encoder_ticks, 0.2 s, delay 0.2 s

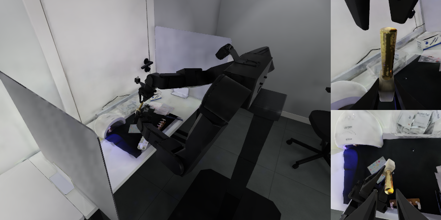R joints -60 6 69 -83 -58 -65 71, 531 34 189, 39 19 -90, 6 -98 -18, 28. L joints 18 -5 -16 71 -13 -16 10, 558 51 103, 85 -53 1, -49 -79 -36, 20. Camera -128 712 760, 48 -67 -56, -81 -58 0
1364,2115,2837,1102,1390,1304,2854,28,2252,1991,1861,2857,1898,1871,2163,20

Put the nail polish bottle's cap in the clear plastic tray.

1372,2111,2839,1131,1365,1317,2824,30,2252,1991,1861,2857,1898,1871,2163,0
